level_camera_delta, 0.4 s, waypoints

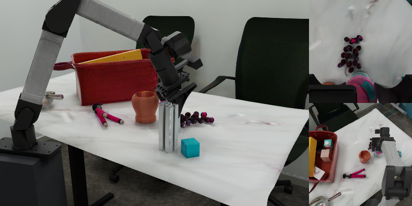R 48 366 994, 42 90 15, 34 0 -94, 74. Camera 432, 0 32 95, 100 1 0

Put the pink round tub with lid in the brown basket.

R500500502500500500500
